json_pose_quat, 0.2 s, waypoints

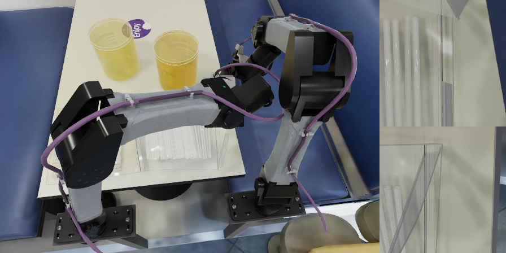R 344 -197 80, 0 44 -90, -8 -89 -44, 65. L 239 -136 119, 56 -9 -82, -12 -99 3, 2. Camera -122 -9 696, 49 -6 -87, -12 -99 0
{"right": {"position": [0.344, -0.197, 0.080], "rotation": [0.228, -0.973, 0.039, 0.010], "gripper": 0.065}, "left": {"position": [0.239, -0.136, 0.119], "rotation": [0.032, 0.953, -0.055, 0.297], "gripper": 0.002}}

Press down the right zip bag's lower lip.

{"right": {"position": [0.345, -0.200, 0.097], "rotation": [0.208, -0.977, 0.039, -0.007], "gripper": 0.066}, "left": {"position": [0.240, -0.131, 0.143], "rotation": [0.036, 0.951, -0.057, 0.302], "gripper": 0.000}}
